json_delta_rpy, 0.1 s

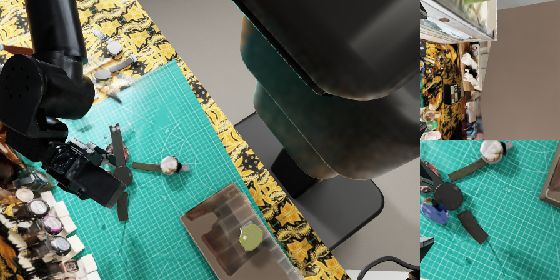R 313 -187 81, -13 11 -99, 93 36 -8, 61. L 262 234 294, 96 -13 -23, -14 -99 -1, 107. Camera 227 83 830, -18 -26 -95, -82 58 0

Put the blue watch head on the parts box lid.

{"right": {"position": {"x": 0.0, "y": 0.3, "z": -1.9}, "rotation": {"roll": 1.1, "pitch": 1.0, "yaw": 3.7}, "grip": 0.58}}
